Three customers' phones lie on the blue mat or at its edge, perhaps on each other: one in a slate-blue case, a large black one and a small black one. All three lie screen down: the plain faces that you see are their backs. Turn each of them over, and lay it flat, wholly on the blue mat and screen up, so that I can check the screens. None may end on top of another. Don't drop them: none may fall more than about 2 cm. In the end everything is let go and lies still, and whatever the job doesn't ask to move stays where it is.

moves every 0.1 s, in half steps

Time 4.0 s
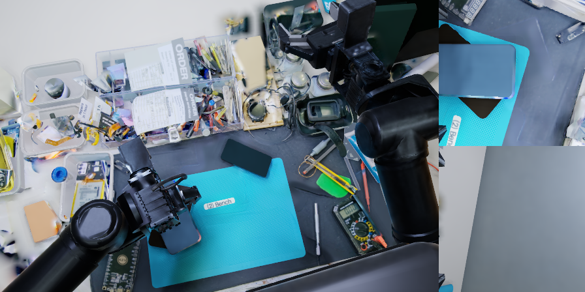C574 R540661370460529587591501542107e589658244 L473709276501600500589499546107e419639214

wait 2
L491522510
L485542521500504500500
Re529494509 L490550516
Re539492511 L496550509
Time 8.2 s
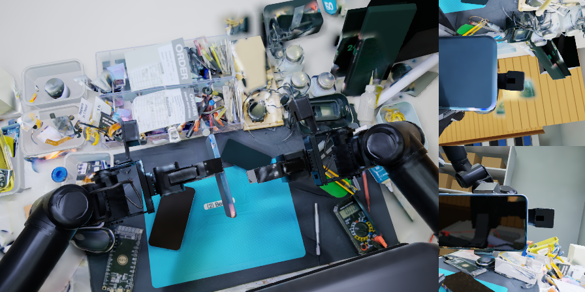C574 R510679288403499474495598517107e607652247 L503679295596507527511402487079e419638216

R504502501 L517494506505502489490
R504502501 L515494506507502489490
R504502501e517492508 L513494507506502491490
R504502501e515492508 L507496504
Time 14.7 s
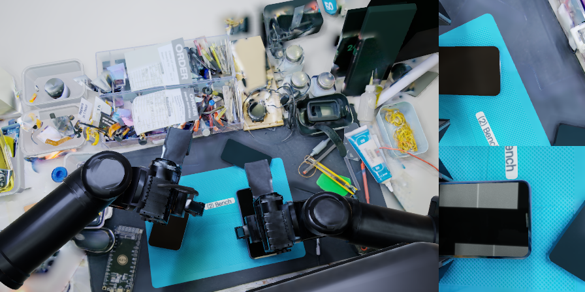C574 R524724267499600499598501519079e605652251 L475709280500600500597500476098e420631234

R503502503
R503502503
R503502503
R503502503
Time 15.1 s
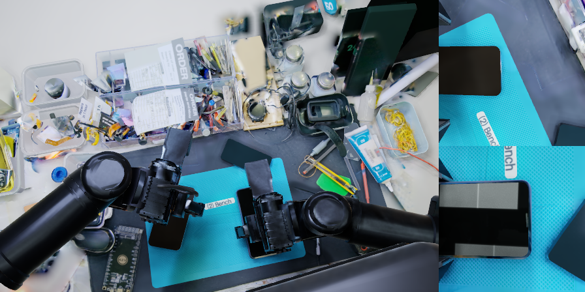C574 R525724268499600499598501519079e605652251 L475709279500600500597500476098e420631234

R504502501
hold
hold
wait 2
R500500500500500500515 L498524500
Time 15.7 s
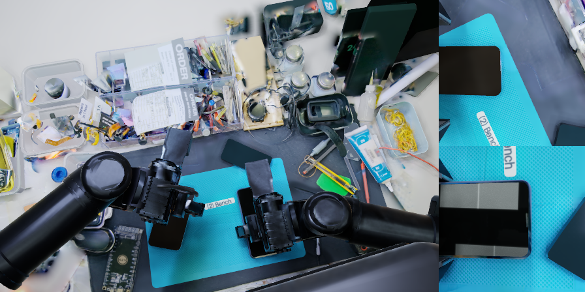C574 R525724268500600500598500519080e605652251 L475710280500600500597500476098e420631234

R500500500500500500515 L495548497
R500500500500500500513 L496560491
L500562492
R500482500e510490517 L501548494
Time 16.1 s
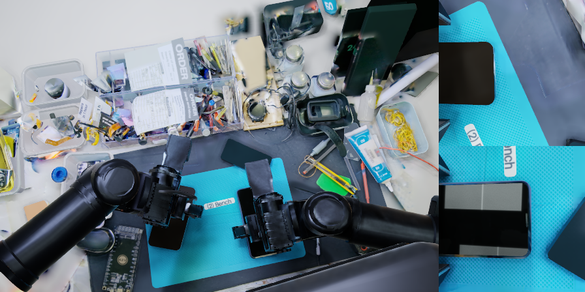C574 R525724267500600499598500519094e606651252 L474721279500600500597500476098e422634233

R500464500501500502500e515486522 L501534494
R498456508502494519500 L500518498500500500460
R498458508501492533500 L502508499500500500460
R509458516502492535500 L502504500500500500466
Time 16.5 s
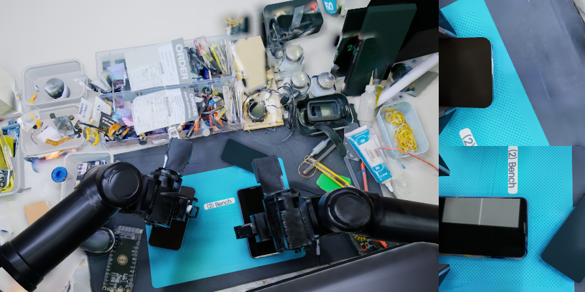C574 R524715268483599499596517523094e614646255 L474724279500600500597500476075e423635233

R511460515500490535500 L500502498500500500481
R512460519500492535500 L500488498500500500480
R512462521500492535500 L500476500500500500480
R513464524501492533500 L503460505502500492490
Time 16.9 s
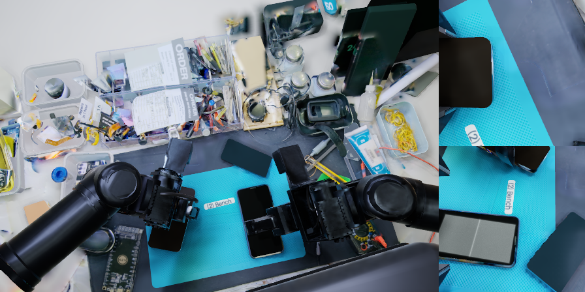C574 R524707271456590496586543529094e626637256 L474721278502600500597498476075e422634232

R514464528501492533500 L504448509506500483490
R512464529502492535500 L506448512508500473490
R512466529502492533500 L508450510508498467490
R512468527501492533500 L507454512510498467490
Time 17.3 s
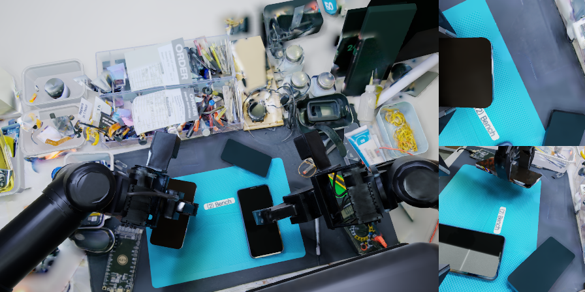C574 R524699276433574493568565534094e634629257 L477711280523597505595479476075e415629227

R509470531501492533500 L509456512510498467490
R509472533501492533500 L514456511508498465490
R504470534500492535500 L513456513508498465490
R504472536501492533500 L515458516510496467490e485494468
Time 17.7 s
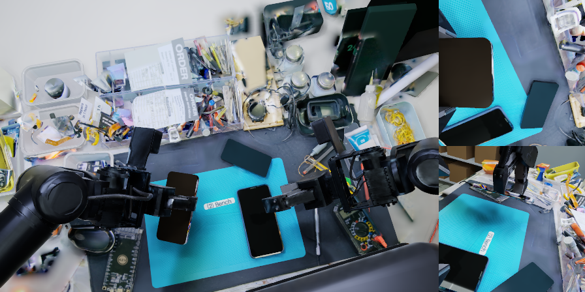C574 R525692281417554487546580538094e637625257 L480702283547588511586457475075e410625221

R500470537501492533500 L519458517510496467490e491498469
R494470536500492535500 L524460514508498465490
R486470534500492537500 L521462515508498465490
R476472531500494537500 L521464517508498465490
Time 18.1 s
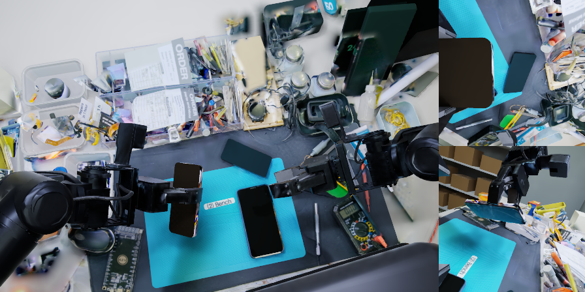C574 R523685287406529481520590540094e634628259 L486693286569571516572437472075e408625216

R469474528500494535500 L521464517508498465490
R462480514500492537500 L523468518508496467490
R459484509500492537500 L525468518508496467490
R455492500498494526500 L527470517508498465490
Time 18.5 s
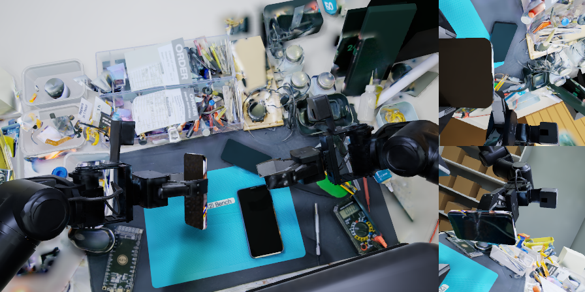C574 R516681289403505475494591540094e627635261 L491686289584550521554422469075e409626214

R453496497500496516500 L530470519508498465490
R472496498500498508500 L533474518506498464490
R490498500 L533474518506498464490
L520488511505498481490
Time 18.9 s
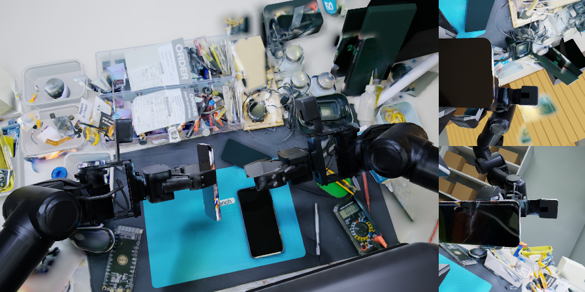C574 R511681289403500474489591540094e623638261 L497680292593527524534413465075e412631214

L518492510504498482490
L522486513505498479490
L524488512505498481490
L515492508503500486490
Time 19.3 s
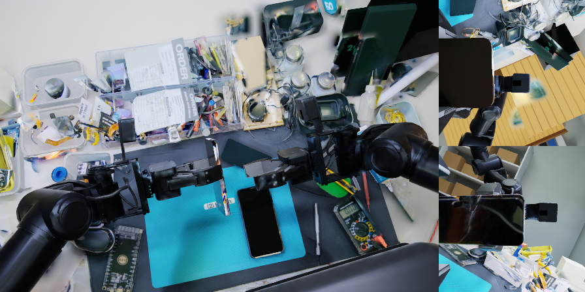C574 R511681289403500474489591540094e623638261 L501678295596514525523410462075e415634214

L513496505501500488490
L513498505503498488490e519520498
L516498504503498488490e521522499
L515496506501498488490
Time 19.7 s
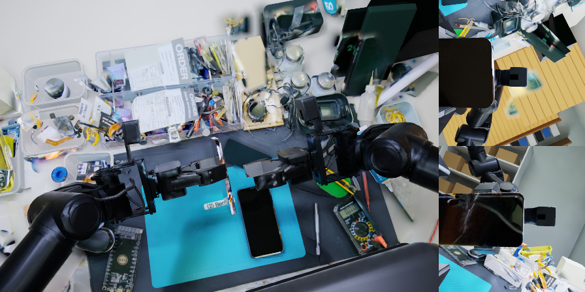C574 R511681289403500474489591540094e623638261 L504678295596506526516409461075e418637215

L515494508503500488490
L511494507502500490490
L505498503
hold
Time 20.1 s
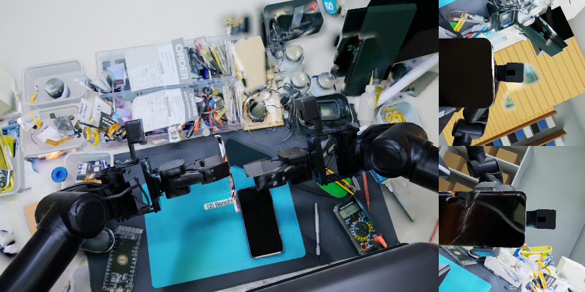C574 R511681289403500474489591540094e622638261 L505677296597501526511409460075e420639215

hold
hold
R477500493
R454498487
R452496485
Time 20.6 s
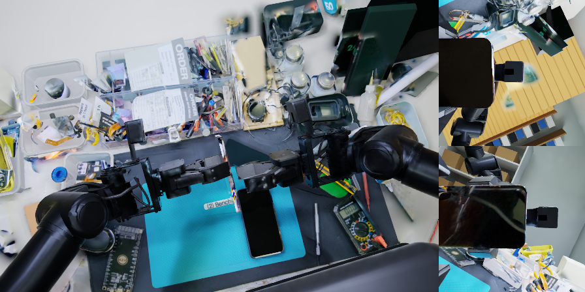C574 R506681288403500474490591540094e620640261 L506677296597500526511409460075e420639215

R460494487
R479498493500500500460
R493498496500500500460
R500500500502500500471
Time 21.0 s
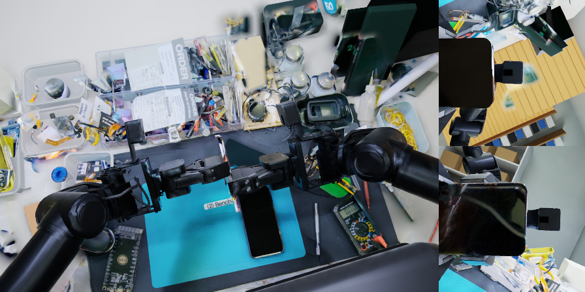C574 R502681286403500474489591540075e618642261 L506677296597500526511409460075e420639215

R500500500502500500480
R500500500500500500480
R500500500500500500480
L500500500500500500520
L500500500500500500520
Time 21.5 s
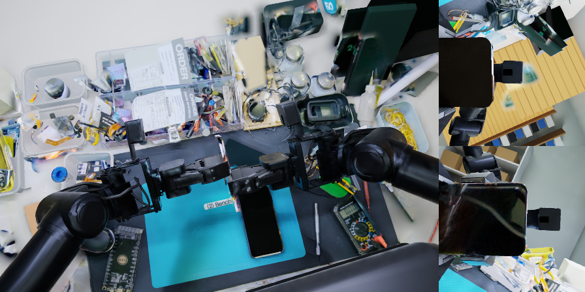C574 R502681286403500474489591540075e618642261 L506677296596500526511409460083e420639215

L500500500500500500517
L500502500500500500505
hold
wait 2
R514502501501502496490 L479502495
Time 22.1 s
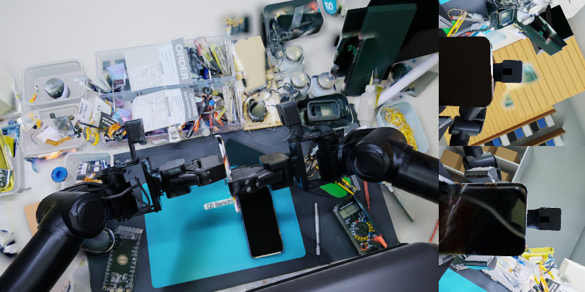C574 R502681286403501474490591540075e618641261 L505676296597499526510409460094e419639215

R530506503500502490490 L460502489
R530512497501504480490 L439502488500490502500
R518516492502508472490 L431500488500480502500
R509510488501506480490 L444500485500484500500
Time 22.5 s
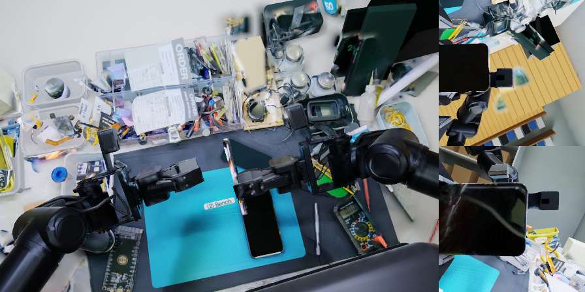C574 R506684285404516478506591541075e624638260 L494676294594500534514409460094e414635208

R506510485500504482490 L444498485500480500500
R501514486500506475490 L435494489500474500500
R499510485501504478490 L436498485498476501500
R495510485501504478490e501506488 L438496485498476500500
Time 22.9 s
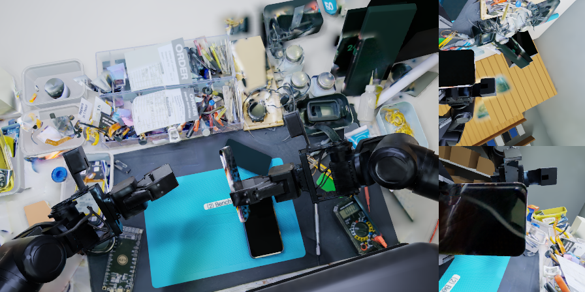C574 R507688282407533482524589540075e626637259 L481675293586499550521409463094e410629198

R493514484500506475490e497508487 L433490488498472500500
R491508486500506482490 L439494490498476501500
R491510484501504480490 L440490492500476502500e489472458
R490514483500506473490 L433484497500472500500e489470458
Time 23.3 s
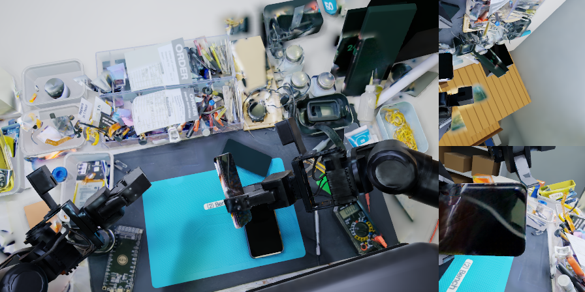C574 R506692280414550487542582538075e625638257 L467672292575499566528409468094e406623189

R488508483501504480490 L446488496498478500500
R486512480501504480490 L458492496498484500500
R487520478501508469490 L457486500500482500500
R481518475499508467490 L473492500500490502500
